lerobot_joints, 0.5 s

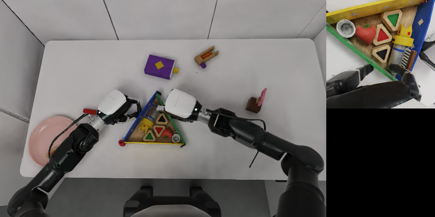R joints -34 -33 61 -1 -43 -8 -2, 395 -1 51, 11 32 -94, 28 90 34, 30, tips -12 127 171, -9 180 168, -14 119 104, -35 126 109, -55 129 107. L joints -16 40 -39 -5 22 -3 -5, 405 105 47, -3 -60 -80, 80 -49 34, 0, tips 2 140 169, -1 161 165, 10 120 106, 31 124 110, 49 127 105. Camera 150 -7 849, 32 2 -95, -2 -100 -3
{"right_j1.pos": -34.4, "right_j2.pos": -33.0, "right_j3.pos": 61.3, "right_j4.pos": -1.2, "right_j5.pos": -42.8, "right_j6.pos": -7.9, "right_j7.pos": -2.1, "right_grip.pos": 31, "right_thumb_x.pos": -11.6, "right_thumb_y.pos": 126.6, "right_thumb_z.pos": 170.6, "right_index_x.pos": -9.0, "right_index_y.pos": 180.0, "right_index_z.pos": 168.2, "right_middle_x.pos": -13.7, "right_middle_y.pos": 119.1, "right_middle_z.pos": 104.2, "right_ring_x.pos": -34.7, "right_ring_y.pos": 125.6, "right_ring_z.pos": 109.1, "right_little_x.pos": -54.6, "right_little_y.pos": 129.3, "right_little_z.pos": 106.5, "left_j1.pos": -16.4, "left_j2.pos": 40.5, "left_j3.pos": -39.3, "left_j4.pos": -5.4, "left_j5.pos": 22.4, "left_j6.pos": -3.2, "left_j7.pos": -5.0, "left_grip.pos": 0, "left_thumb_x.pos": 1.5, "left_thumb_y.pos": 139.9, "left_thumb_z.pos": 168.7, "left_index_x.pos": -1.0, "left_index_y.pos": 160.8, "left_index_z.pos": 165.4, "left_middle_x.pos": 10.4, "left_middle_y.pos": 120.4, "left_middle_z.pos": 106.5, "left_ring_x.pos": 30.7, "left_ring_y.pos": 123.8, "left_ring_z.pos": 110.2, "left_little_x.pos": 48.7, "left_little_y.pos": 127.5, "left_little_z.pos": 104.9}

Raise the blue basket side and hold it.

{"right_j1.pos": -34.4, "right_j2.pos": -33.1, "right_j3.pos": 61.3, "right_j4.pos": -1.2, "right_j5.pos": -42.8, "right_j6.pos": -7.9, "right_j7.pos": -2.1, "right_grip.pos": 28, "right_thumb_x.pos": -11.6, "right_thumb_y.pos": 126.5, "right_thumb_z.pos": 170.6, "right_index_x.pos": -9.1, "right_index_y.pos": 180.1, "right_index_z.pos": 168.2, "right_middle_x.pos": -13.7, "right_middle_y.pos": 119.1, "right_middle_z.pos": 104.2, "right_ring_x.pos": -34.7, "right_ring_y.pos": 125.6, "right_ring_z.pos": 109.1, "right_little_x.pos": -54.6, "right_little_y.pos": 129.3, "right_little_z.pos": 106.5, "left_j1.pos": -16.5, "left_j2.pos": 40.4, "left_j3.pos": -40.0, "left_j4.pos": -5.2, "left_j5.pos": 22.1, "left_j6.pos": -3.6, "left_j7.pos": -5.1, "left_grip.pos": 0, "left_thumb_x.pos": 1.5, "left_thumb_y.pos": 139.8, "left_thumb_z.pos": 168.7, "left_index_x.pos": -1.0, "left_index_y.pos": 160.6, "left_index_z.pos": 165.3, "left_middle_x.pos": 10.4, "left_middle_y.pos": 120.4, "left_middle_z.pos": 106.5, "left_ring_x.pos": 30.7, "left_ring_y.pos": 123.8, "left_ring_z.pos": 110.2, "left_little_x.pos": 48.7, "left_little_y.pos": 127.5, "left_little_z.pos": 104.9}
